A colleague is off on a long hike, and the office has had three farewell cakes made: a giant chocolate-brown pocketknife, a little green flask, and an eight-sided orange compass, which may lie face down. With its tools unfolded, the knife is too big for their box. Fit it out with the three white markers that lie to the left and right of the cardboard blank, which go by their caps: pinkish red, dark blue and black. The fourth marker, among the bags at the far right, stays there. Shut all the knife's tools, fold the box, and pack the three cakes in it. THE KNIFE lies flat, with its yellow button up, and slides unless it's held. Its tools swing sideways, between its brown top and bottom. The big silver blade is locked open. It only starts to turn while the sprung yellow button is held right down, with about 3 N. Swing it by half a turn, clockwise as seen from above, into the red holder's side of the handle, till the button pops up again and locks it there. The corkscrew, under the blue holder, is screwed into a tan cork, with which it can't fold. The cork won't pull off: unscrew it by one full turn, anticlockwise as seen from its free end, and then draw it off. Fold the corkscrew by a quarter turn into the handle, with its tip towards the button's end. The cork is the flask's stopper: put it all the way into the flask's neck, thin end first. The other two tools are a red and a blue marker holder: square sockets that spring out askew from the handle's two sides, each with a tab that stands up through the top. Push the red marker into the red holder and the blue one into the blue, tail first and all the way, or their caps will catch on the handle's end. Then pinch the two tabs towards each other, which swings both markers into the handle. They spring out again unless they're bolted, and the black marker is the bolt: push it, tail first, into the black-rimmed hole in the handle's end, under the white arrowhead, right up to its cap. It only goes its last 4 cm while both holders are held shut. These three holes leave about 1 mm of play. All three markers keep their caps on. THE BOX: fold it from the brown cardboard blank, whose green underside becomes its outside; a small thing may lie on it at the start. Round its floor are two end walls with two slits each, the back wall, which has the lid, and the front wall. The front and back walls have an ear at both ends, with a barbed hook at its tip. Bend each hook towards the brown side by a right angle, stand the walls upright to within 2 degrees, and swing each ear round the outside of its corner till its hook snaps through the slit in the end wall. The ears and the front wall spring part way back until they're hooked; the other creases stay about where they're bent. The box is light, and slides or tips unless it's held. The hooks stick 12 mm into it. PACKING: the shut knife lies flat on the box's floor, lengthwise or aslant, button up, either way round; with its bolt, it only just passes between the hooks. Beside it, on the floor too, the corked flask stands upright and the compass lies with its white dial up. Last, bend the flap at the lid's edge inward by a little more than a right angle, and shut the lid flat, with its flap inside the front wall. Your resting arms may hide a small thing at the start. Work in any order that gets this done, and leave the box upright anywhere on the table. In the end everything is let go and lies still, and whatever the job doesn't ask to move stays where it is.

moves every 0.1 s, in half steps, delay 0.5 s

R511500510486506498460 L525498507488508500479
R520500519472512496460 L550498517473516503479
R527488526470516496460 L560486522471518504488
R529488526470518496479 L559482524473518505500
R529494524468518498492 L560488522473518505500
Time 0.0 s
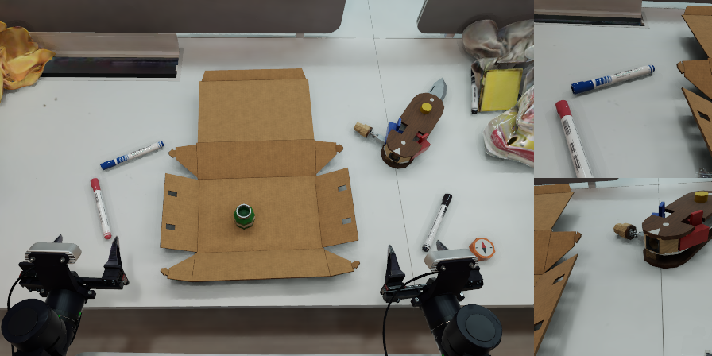C563 R565686313486524596599508512088 L422686313504521598600497496087

R529500522466518500500 L560494520471518506500
R530502520464518501500 L560496520469518508500
R530504520464518501500 L560496520469518508500
R530508518464518501500 L560500518468518510500
R528510518463518503500 L560504516468518510500
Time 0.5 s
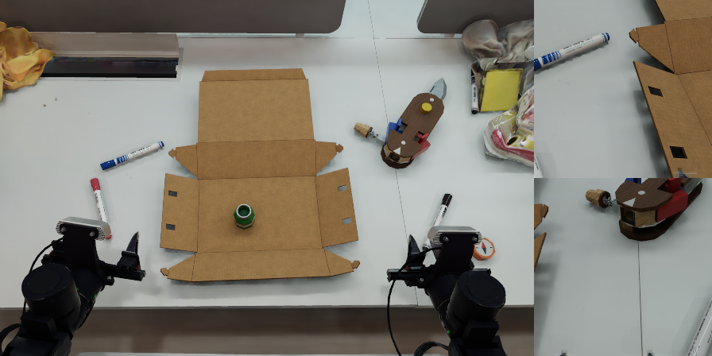C563 R570687318496549587600507500035 L436686317519545588598498480067

R528514516463518503500 L558506516468518512500
R526516514463518505500 L558508516468520514500
R526518514463518505500 L561510514470520514500
R524518513463518507500 L563512512470522514500
R525518511463518507500 L561516510470522516500
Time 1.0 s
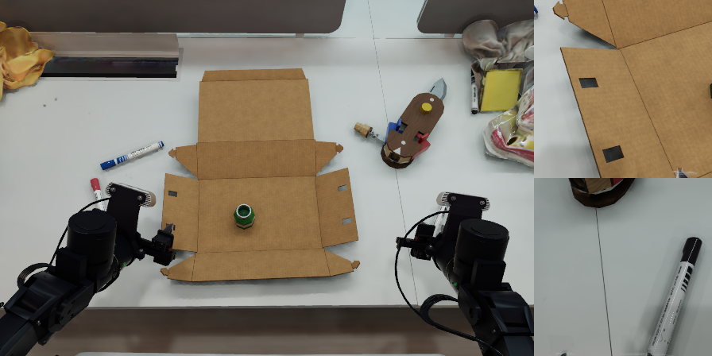C563 R576688324506573568599506485035 L452685322527567569594498465067

R523520509463518507500 L559516510469522518500
R521522507464518509500 L558518508469522518500
R522522505464518511500 L556518507471522520500
R512514500477512509500 L532512500480516514500
R506512499479510507500 L527510497482514512500
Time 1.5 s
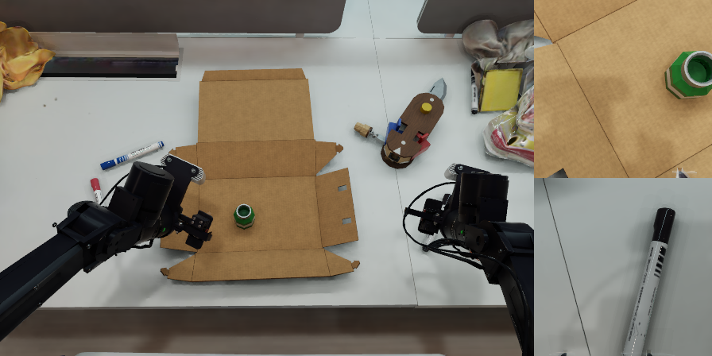C563 R582692329510590542596504471035 L467688328527585546587499451067

R508510503477510509500 L530506502482514512500
R510512503477512509500 L534510502482514514500
R505508495485508506500 L517506496487510508500
R503506494487506506500 L513504496489508509500
R504504499487506506500 L514502498491506509500
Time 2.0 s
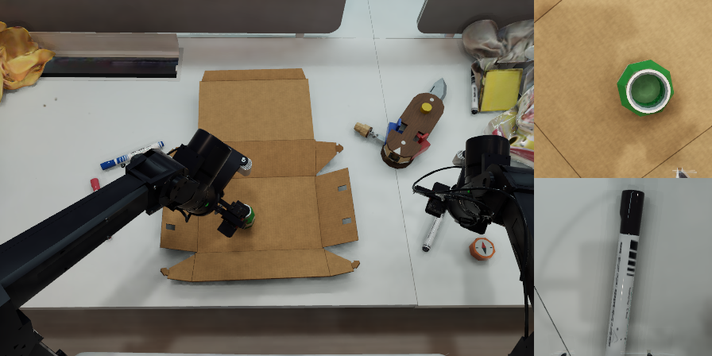C563 R586696331508598520592501460035 L478691331520594526580500439067

R504506499487506506500 L516504498491508507500
R503504496489506507500 L510504497491506507500
R503502496489504505500 L508502499493506507500
R503502496489504505500 L511502495491506507500
R503504496489506505500 L508502497493506507500
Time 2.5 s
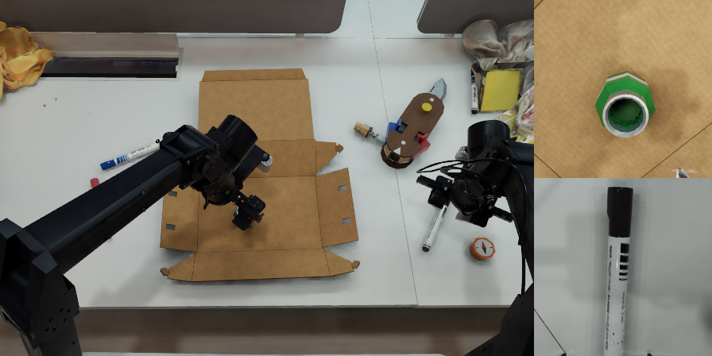C563 R588698333505600509589500455035 L484693333515597517575500434067

R503502494491506505500 L504500497493504507500
R499500494494504503500 L501498494495504505500
R497498494 L497498494
R497498494 L495498495
R497498494 L497498496
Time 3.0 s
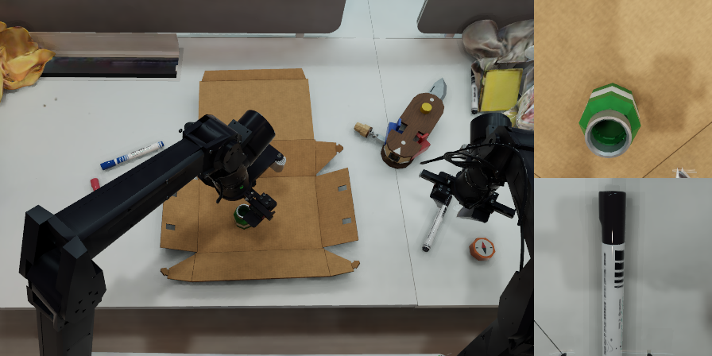C563 R589700334502600502588499452035 L488694334511599511572500431067

R499498494 L497498496
R499500496 L497498496
R499500496 L496498497
R499500496 L497498496
L496498497
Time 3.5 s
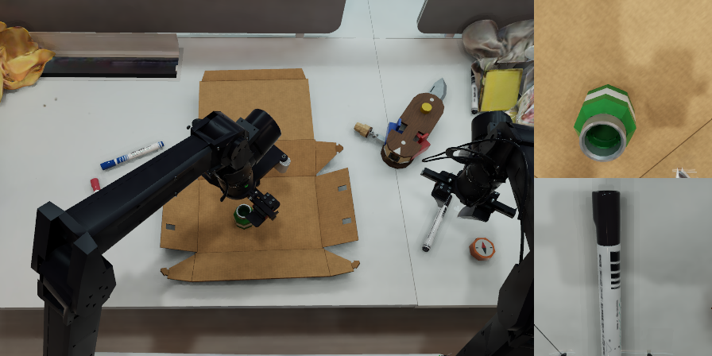C563 R590700334501600499587499450035 L489694334509599509571500430067

L496498497
L496498497
L496498497
L496498497
hold
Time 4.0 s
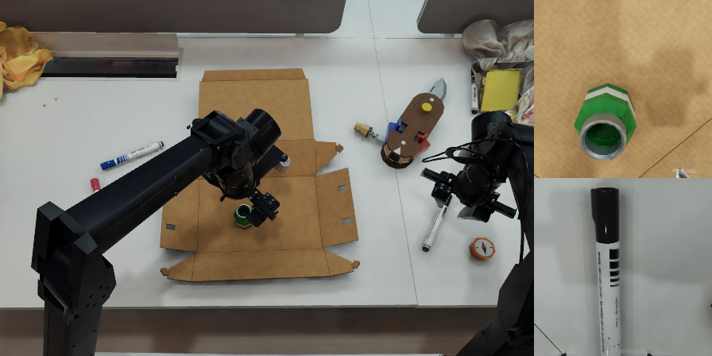C563 R590700334501600499587499450035 L488694334509599509571500429067

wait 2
R500520500 L498500500500484500500
R500542502 L500502500500470498500
R499554506 L500502502500460498500
R501554508 L502500502500458498500
R499552508 L502500502502456498500
R499554508 L502502502502456498500
R499534508 L502522502500472498500
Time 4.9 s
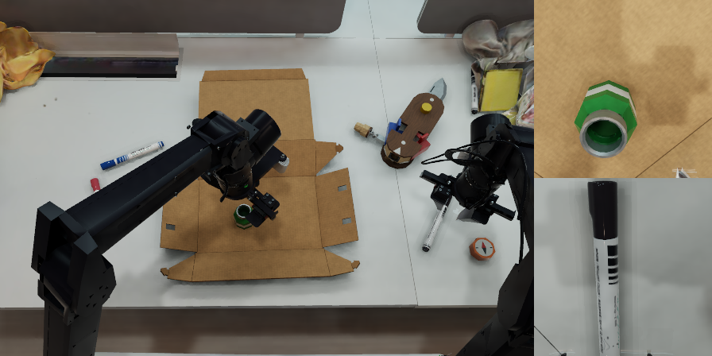C563 R589704333500600497587499450035 L488695333508599509576500435067

R501512508 L502538502500486498500
R499500508504498499466 L502550502
R499500504502498500466 L503552504
R491490509502512500480 L503554504
R484482514500526500486 L503554504
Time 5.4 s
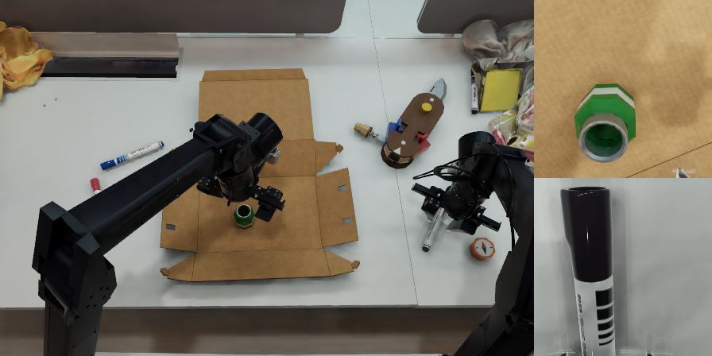C563 R589715333500600497586499450035 L488696333506599511591499458067

R482478516500536498486 L503534504
R484484512500540498486 L503512504
R487486508500542500490 L501500504502498500460
R489486511500544500490 L502502502502498500460
R489486509500538500490 L500470500500498500473
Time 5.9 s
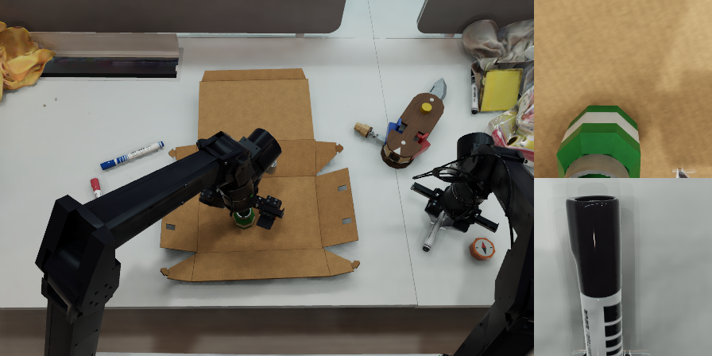C563 R588714334499600498583500444015 L488708333505599510592499461067

R489490507500532500490 L500442500500498500486
R489490507500530500490 L500422498500498500486
R493494507500518500490 L499446496500500500486
R491494507500518500490 L480454499500498500490
R491494509500524498490 L461448503
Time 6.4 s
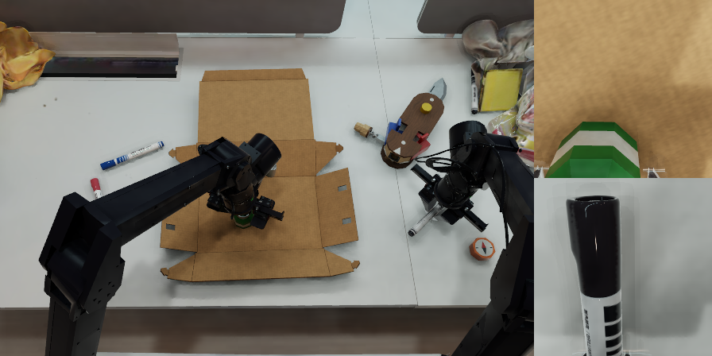C563 R585711337499600499561500421015 L488709333505599511592499461040

R489492509500528498490 L454436510500496498490
R491494509500528498490 L444458513500492498490
R491494509498528498490 L432484511500490500490
R491494509498528498490 L426494512498490500490
R495496505500518498490 L456492510
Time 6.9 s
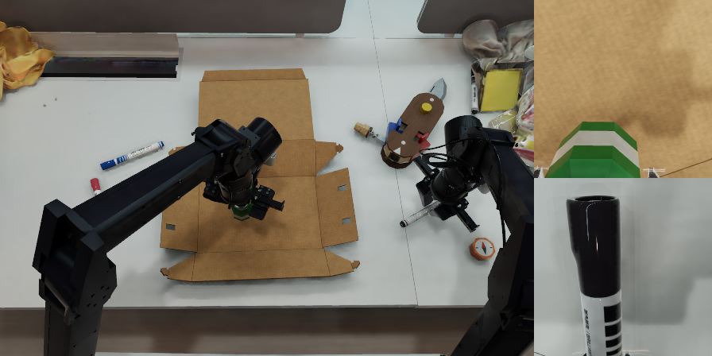C563 R583709338498600499545500411015 L485696334505599511593500462040

R495498505500518498490 L458496511502496498490
R491500509500522498490 L446500509500494498490
R489500511500526498490 L427500519502490498490
R493500505500518498490 L454498514502494498490
R495500505500518498490 L458498513503496496490
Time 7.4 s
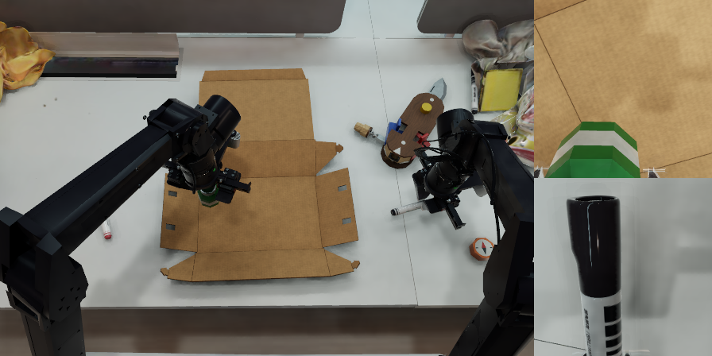C563 R580708340498600499526499404015 L470690338503599511595500470040

R493500507500522498490 L448500513503494496490
R490502511500526498490 L427500519502490498490
R493502507500518498490 L454500514502494498490
R495504505500518498490 L458498513502494498490
R493504507500522498490 L448498515502494498490
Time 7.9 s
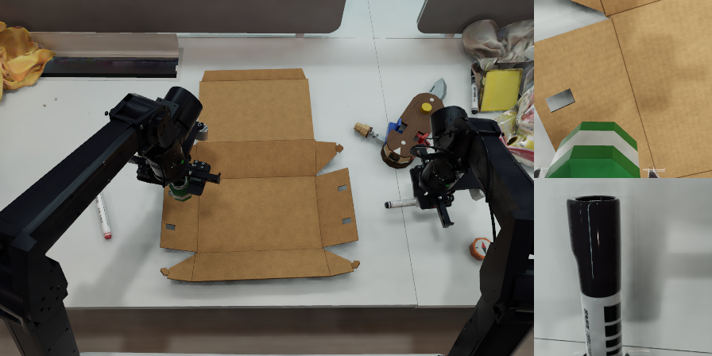C563 R579708341498600499510499401015 L458691340503599511597500474040

R490506511500526498490 L427500519502490498490
R495502509500518498490 L454500512500494498490
R495504509500518498490 L458500511500496498490
R493504509500522498490 L448500513500494498490
R491506509500526498490 L427502519500490498490
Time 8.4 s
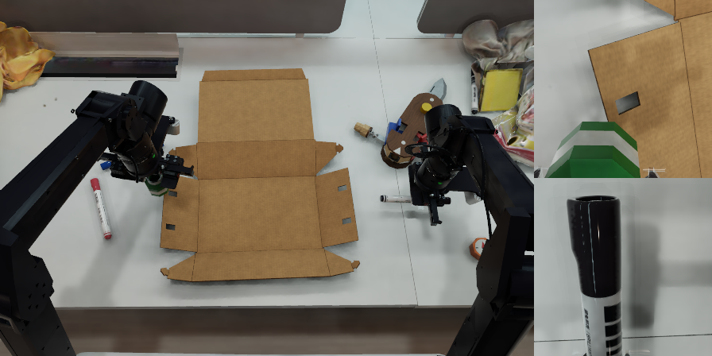C563 R576709342498600499493499400015 L443691343502599512598500482040

R495504507500518498490 L454502512500494498490
R495504507500518498490 L458502511500496498490
R495506509500522498490 L448502513500494498490
R491506509500526498490 L427504519500490498490
R495504507502518498490 L454502512500494498490
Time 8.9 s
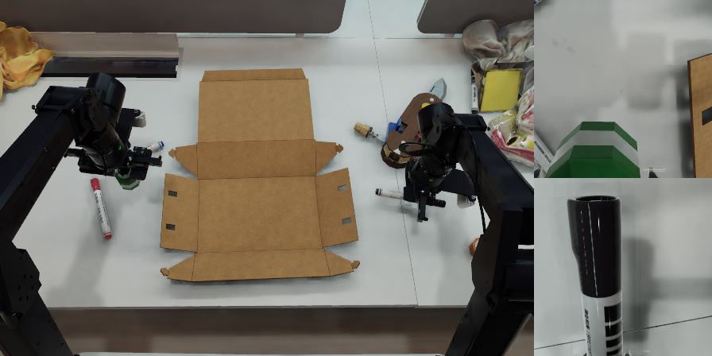C563 R574710344497600499476498403015 L428692347501599512599501490040

R495504507502518498490 L458502511500494498490
R493506509500522498490 L448502513500494498490
R491508507500526498490 L427506517500490498490
R493504505500518498490 L452504510500494498490
R497504504500508498490 L460510511500496498490
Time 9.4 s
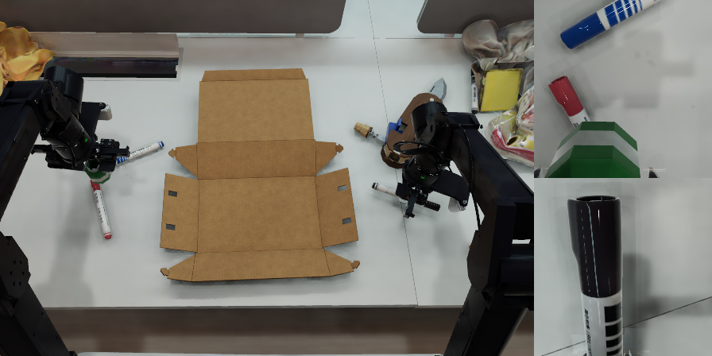C563 R573711345497600499461498408015 L414692350500599512600501496040

R500508502 L452518514500494498490
R502510502 L431526515500490498490
R502508502 L454516512502494498490
R502508500 L472530510
R500510500 L479550509
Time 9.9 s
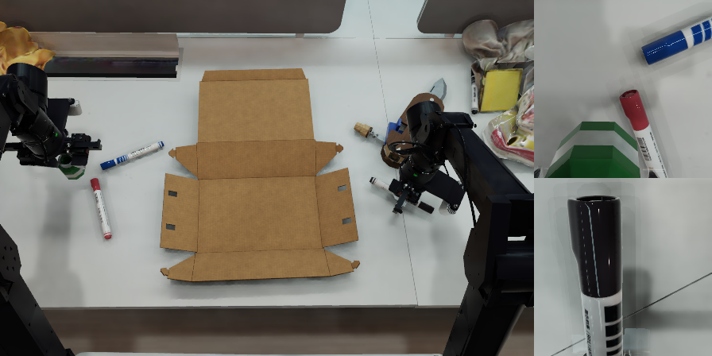C563 R571713346497600499448498415015 L402693352499599512600501501040

R500512500 L471570506
R502508500 L479546505
L495524509
L503516508
R500502500500500498514 L503522504
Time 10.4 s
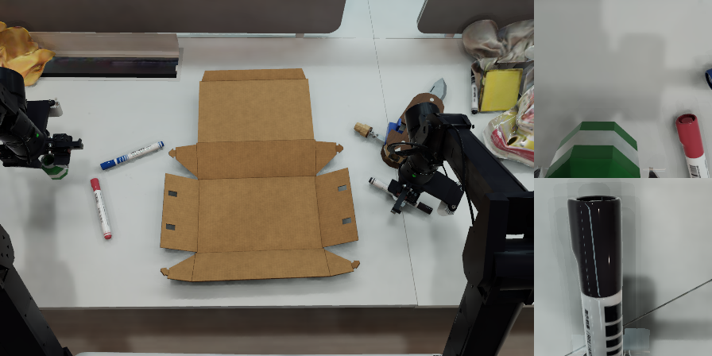C563 R571714347497600500448498415015 L392699354499599512600500506040

R500502498500500498514 L503524504
R502470498500500498512 L503514504
R502440500 L503506504
R502422500 L505502505
R501440496 L506502503
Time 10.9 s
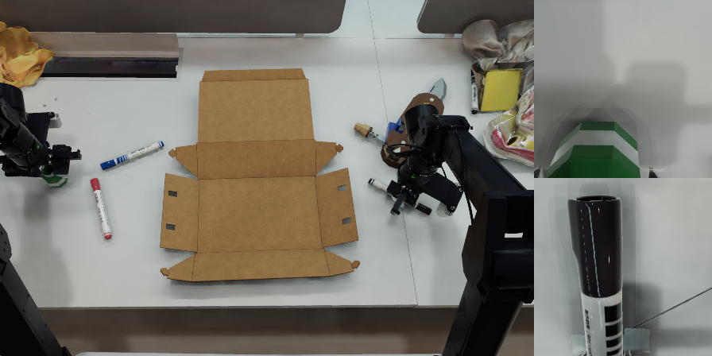C563 R571715347497600500448498415016 L388709354499599512600501506040

R501470492 L504502503502500498523
R503490494 L504502503502500498523
R502494498 L503500504502500498516
R502494500 L506500503
R502494500 L506500503
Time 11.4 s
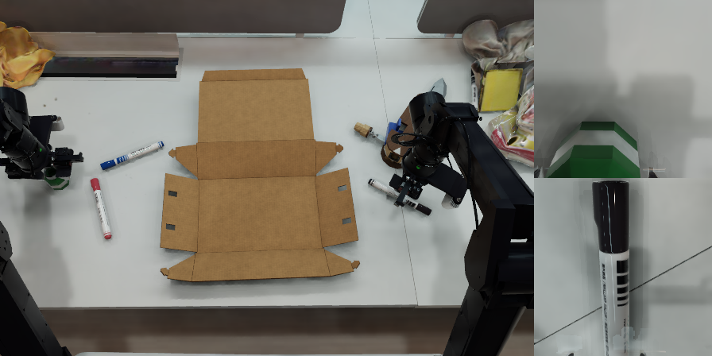C563 R571706348497600501448499415028 L388711354499599512600501506040

R502494500 L504498503
R502494500 L504498503
R502494500 L504480503
L504464503
L504456503
